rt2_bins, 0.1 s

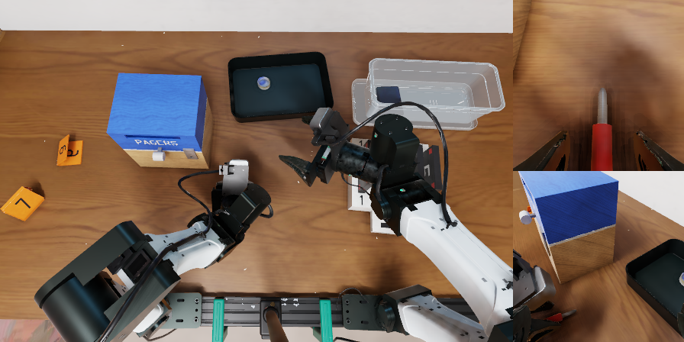R 324 -43 204, 47 83 -31, 87 -50 0, 91. L 290 82 23, 75 -2 -67, -3 -100 0, 40. Camera 62 33 786, 32 0 -95, 1 -100 0

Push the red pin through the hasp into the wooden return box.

0 128 128 128 128 128 128 1 128 128 128 128 128 128 192
